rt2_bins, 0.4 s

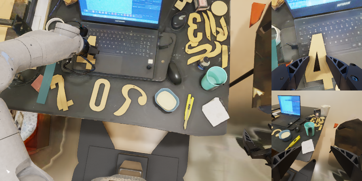R 256 -429 179, 76 27 -58, 34 -94 1, 89. L 524 257 57, 29 -4 -96, -15 -99 0, 56. Camera 157 -7 998, 22 3 -97, 14 -99 0

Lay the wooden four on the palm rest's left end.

0 128 128 128 128 128 128 2 128 128 122 128 128 128 214
